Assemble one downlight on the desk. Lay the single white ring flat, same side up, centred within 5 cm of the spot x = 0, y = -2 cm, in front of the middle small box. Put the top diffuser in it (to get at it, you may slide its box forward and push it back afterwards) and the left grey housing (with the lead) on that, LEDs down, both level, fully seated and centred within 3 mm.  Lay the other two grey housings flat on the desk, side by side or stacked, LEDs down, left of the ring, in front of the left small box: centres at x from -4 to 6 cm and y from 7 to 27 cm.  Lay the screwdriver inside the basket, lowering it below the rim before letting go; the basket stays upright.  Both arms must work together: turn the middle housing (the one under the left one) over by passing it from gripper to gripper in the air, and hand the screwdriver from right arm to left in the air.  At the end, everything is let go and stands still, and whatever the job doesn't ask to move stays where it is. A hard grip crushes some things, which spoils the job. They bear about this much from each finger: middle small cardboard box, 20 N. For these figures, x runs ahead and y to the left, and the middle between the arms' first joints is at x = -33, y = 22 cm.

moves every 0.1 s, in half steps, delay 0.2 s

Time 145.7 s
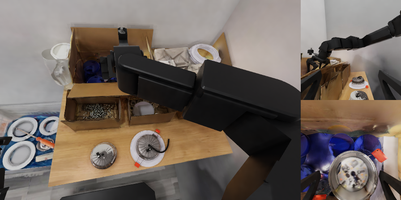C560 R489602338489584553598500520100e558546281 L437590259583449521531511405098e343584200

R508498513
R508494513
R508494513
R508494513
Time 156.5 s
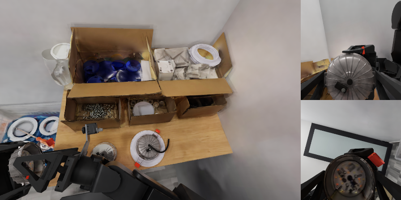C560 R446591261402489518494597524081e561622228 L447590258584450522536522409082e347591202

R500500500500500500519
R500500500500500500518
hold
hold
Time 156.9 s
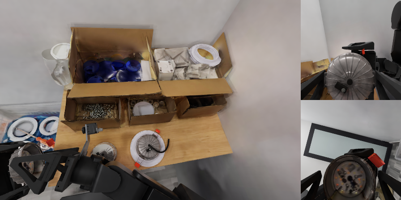C560 R446591261402489518494597524099e561622228 L447590258584450521536521409082e348591202

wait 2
R528498513
R555496523
R552504527
R557500534505510497500
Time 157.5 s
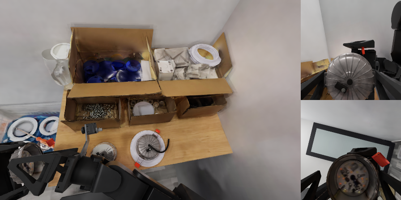C560 R448589262402486516490597524099e563621227 L447590258584449521536521409082e348591202

R558486532504510503500
R565486539504510503500
R569486539506512501500 L502508502492498509490
R566482541506512501500e533488473 L507516505487496516490
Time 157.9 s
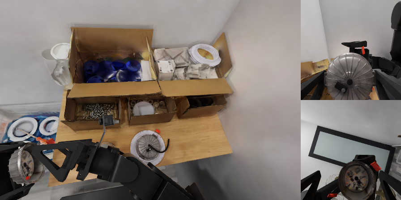C560 R458585268404483521489595528099e570618225 L447590258584450521536521409082e347591202

R568482543506514501500e527490470 L506516503485498518490
R550488532502512502500 L502506498492500513490
R548490530502510500500 L502502502494500513490
R557486537504510503500 L505506505489498517490
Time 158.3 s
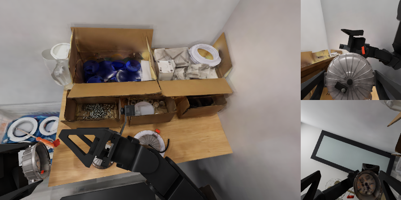C560 R468579275406478527487594533099e574616222 L449595259588462528536517408082e347590202

R569482548506514501500e522490479 L506508503487498518490
R549496536502510498500e509500479 L502502498492500513490
R525502518498506500500 L503504505491498517490
R508508503 L509514509483496528490
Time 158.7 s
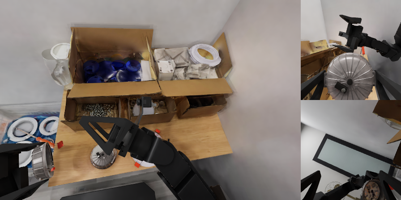C560 R478574281409474531487591538099e577615221 L451598260592475531535513407082e346588202

R504510501 L511516508481498531490
R504508501e490512484 L512510504481498529490
R504508501e487516482 L509510506483498530490
R506504501 L510510504483498530490
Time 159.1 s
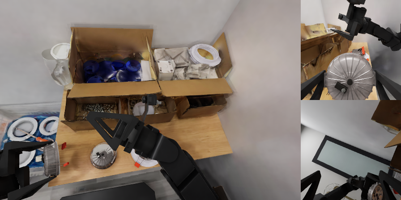C560 R478575281408475530487592537099e577616219 L453604263593501536536506407082e345585204

R504504499 L509508506485498530490
R504504501 L512506504485500530490
L514504502485500530490e508498526
Re484516487 L516500503487502530490e513502532
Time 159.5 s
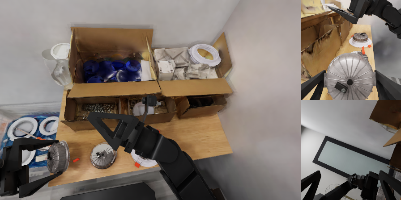C560 R478575282409474532486592536099e575617218 L453610264588530537538501408082e345583209

Re482518487 L516494503487500528490
R498494498 L510486514493498529490
R496498497 L511492506491502531490
L514500498487504532490
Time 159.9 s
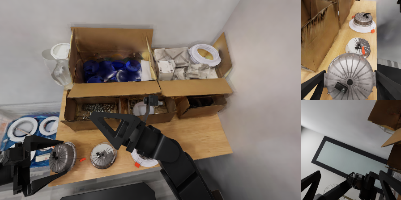C560 R479576282409475532487592536099e574619217 L454613266576555534540500408082e348583215

L514498502487502530490
Re481514491 L514498502487502530490
Re479516491 L512502502489502533490
R500494500 L512504504489502533490
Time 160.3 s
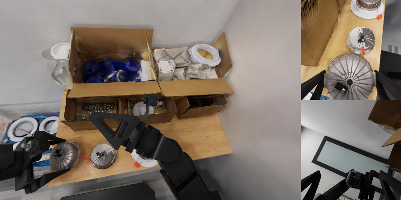C560 R479577282408476531488593536099e573619216 L455616266559577526541499409082e353582226

L512516502493502519490
L510524504497502508490
L495536503497500508490
Re485512492 L493528505497498506490
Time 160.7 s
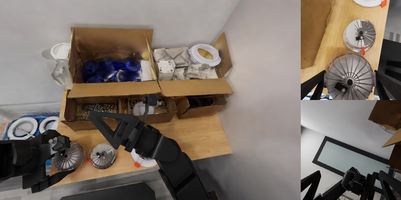C560 R478576282409474532486592536099e571621216 L457619265548586520539500408082e359581234

Re483512491 L498524502
R500494500 L502522500
R498498498 L501526496
L501524496
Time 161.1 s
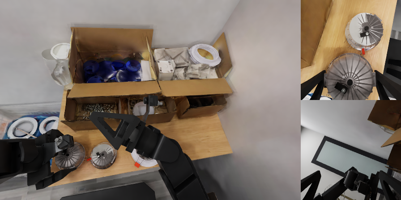C560 R479576282409475532487592536099e570622215 L456622267545587520540500408082e359582234

L499524496
Re485510494 L500524498e504520490
Re483512493 L499520496e504518490
L500510498
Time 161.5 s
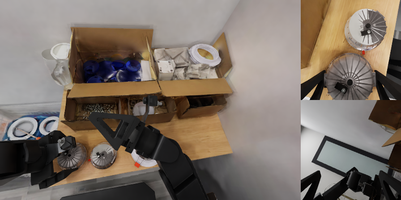C560 R479576282408476531488593536099e569622214 L456625266545587520539501408082e360583234

L501498506
L499496508
L501496508
L499496508
L499498506
